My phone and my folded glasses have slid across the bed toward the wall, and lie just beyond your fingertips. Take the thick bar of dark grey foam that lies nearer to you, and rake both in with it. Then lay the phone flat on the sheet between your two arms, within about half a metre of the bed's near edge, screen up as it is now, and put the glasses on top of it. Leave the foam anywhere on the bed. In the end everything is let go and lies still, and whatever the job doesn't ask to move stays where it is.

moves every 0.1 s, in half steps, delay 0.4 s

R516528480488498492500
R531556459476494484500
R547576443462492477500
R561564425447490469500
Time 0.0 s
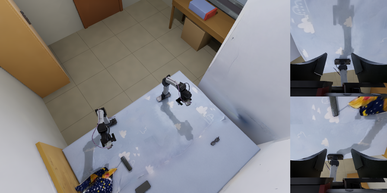C564 R410934333521589459411499454087 L608933436521588458412499453087

R570550409437488463500
R576542399433488459500
R580538395431488459500
R582532395431486457500
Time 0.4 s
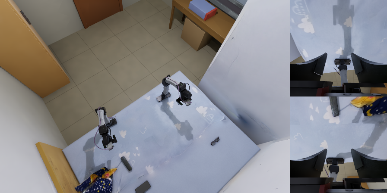C564 R412949331524587456412501453087 L608933436521588458412499453087

R582522395429486457495
R582516393427486455495
R582520395429488457495
R580522401431486457500
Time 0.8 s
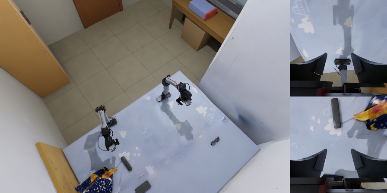C564 R420969321538571440414502448087 L608933436521588458412499453087

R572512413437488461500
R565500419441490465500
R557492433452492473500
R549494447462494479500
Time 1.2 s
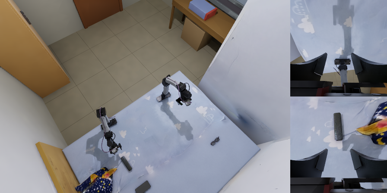C564 R428986310549550429417502444081 L608933436521588458412499453087

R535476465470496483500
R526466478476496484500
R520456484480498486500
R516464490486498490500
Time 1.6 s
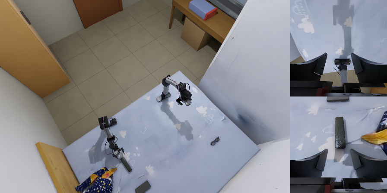C564 R435997301555535424419501442081 L608933436521588458412499453087

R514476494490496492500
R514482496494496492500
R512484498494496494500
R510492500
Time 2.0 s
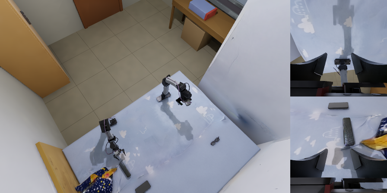C564 R436995298556528422419499442081 L608933436521588458412499453087

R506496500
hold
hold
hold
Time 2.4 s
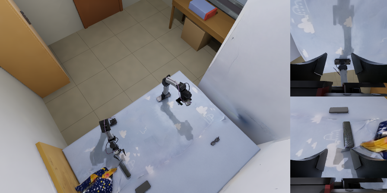C564 R438992298558523422419499441081 L608933436521588458412499453087

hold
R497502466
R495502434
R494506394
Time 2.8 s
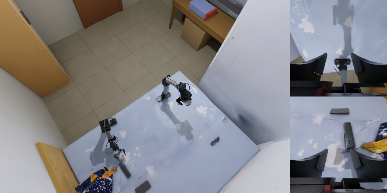C564 R438992298558523422420500440081 L608933436521588458412499453087

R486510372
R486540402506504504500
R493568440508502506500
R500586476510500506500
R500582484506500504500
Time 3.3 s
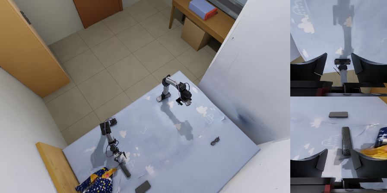C564 R439991283559519422420499440081 L608933436521588458412499453087

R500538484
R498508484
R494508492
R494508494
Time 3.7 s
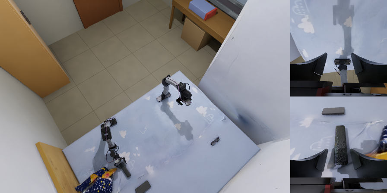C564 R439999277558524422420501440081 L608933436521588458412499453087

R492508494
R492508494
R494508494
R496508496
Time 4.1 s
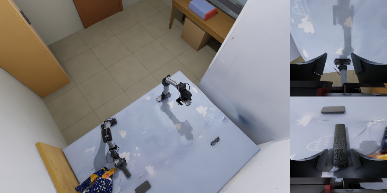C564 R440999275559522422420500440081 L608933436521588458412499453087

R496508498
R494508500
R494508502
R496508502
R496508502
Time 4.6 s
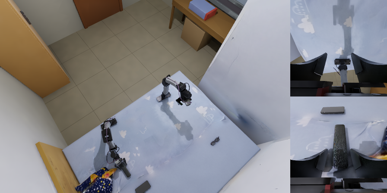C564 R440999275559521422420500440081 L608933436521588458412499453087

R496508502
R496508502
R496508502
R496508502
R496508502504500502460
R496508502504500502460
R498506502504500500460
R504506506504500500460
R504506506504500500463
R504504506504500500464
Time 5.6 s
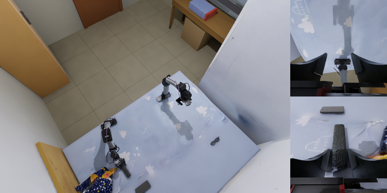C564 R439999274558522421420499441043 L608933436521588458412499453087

R504506506504500500464
R502504504504500500464
R508472498
R514438492
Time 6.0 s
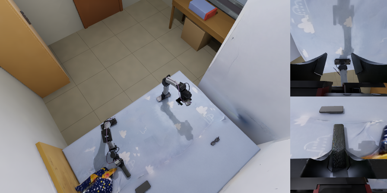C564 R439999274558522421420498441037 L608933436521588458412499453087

R534390477498498508490
R551350465486496516490
R573340449467492537490
R581344435447490555490
R575376433439488567490
R565404435435490575490
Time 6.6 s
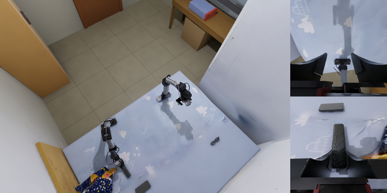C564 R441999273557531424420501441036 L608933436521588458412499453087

R557422433435490579490
R557440429435492581490
R559448431435492583490
R561440431433490581490
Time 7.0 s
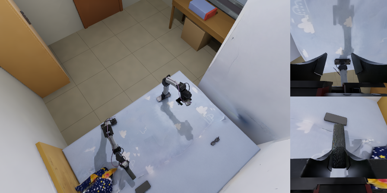C564 R456984266555532423430468436036 L608933436521588458412499453087

R563428431431490581490
R563418429431490579490
R567422427431490577490
R569430427431490577490
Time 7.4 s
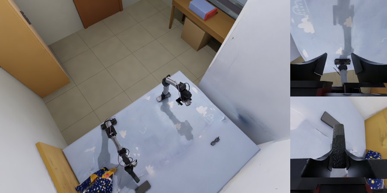C564 R466984258549535420457430443036 L608933436521588458412499453087

R563464427443492563490
R555492429453494549490
R541514435467498529490
R533520443474500514490
